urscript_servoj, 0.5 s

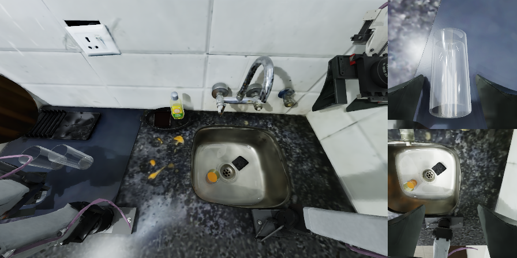R joints -11 87 110 -88 -4 -10, 274 -356 297, 43 0 -90, 0 -100 0, 87. L joints 62 78 19 17 -33 -27, 63 603 23, -20 80 -56, 97 25 1, 86. Camera 53 2 543, 51 1 -86, 1 -100 0
servoj([-0.1908, 1.5141, 1.9280, -1.5438, -0.0745, -0.1681]) # right
rq_move(0) # right
servoj([1.0908, 1.3615, 0.3320, 0.2936, -0.5811, -0.4785]) # left
rq_move(2) # left

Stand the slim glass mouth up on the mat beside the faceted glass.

servoj([1.0694, 1.3665, 0.3356, 0.2926, -0.6292, -0.4735]) # left
rq_move(0) # left
